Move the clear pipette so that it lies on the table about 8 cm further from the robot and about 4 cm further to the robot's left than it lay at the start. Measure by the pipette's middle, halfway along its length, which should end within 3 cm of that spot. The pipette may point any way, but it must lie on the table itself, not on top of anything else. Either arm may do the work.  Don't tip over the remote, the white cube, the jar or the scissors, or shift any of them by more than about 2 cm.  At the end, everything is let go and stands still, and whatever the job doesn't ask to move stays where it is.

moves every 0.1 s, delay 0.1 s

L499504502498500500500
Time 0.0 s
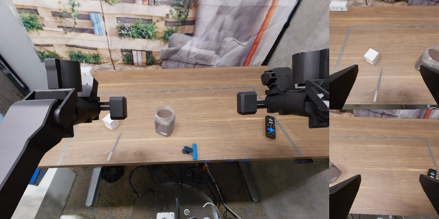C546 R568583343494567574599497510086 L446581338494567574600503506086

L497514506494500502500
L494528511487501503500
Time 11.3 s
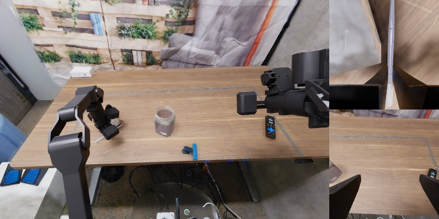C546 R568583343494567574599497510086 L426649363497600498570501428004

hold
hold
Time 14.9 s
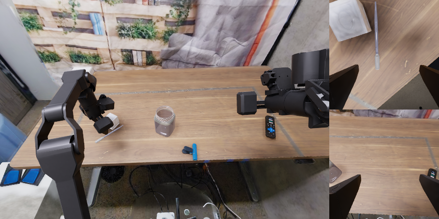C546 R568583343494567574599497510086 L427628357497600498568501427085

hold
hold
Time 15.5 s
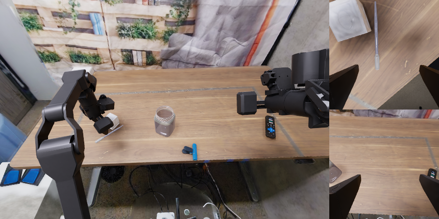C546 R568583343494567574599497510086 L427628357497600498568500427085

hold
hold
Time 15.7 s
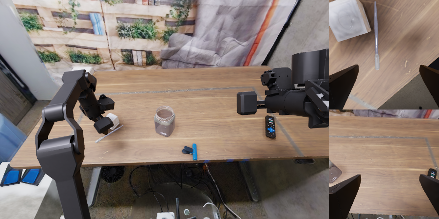C546 R568583343494567574599497510086 L427628357497600498568500427085

hold
hold
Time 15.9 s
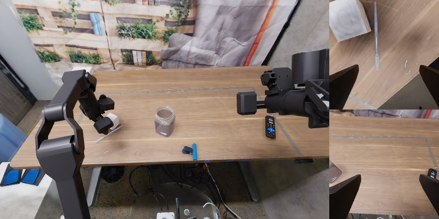C546 R568583343494567574599497510086 L427628357497600498568500427085

done
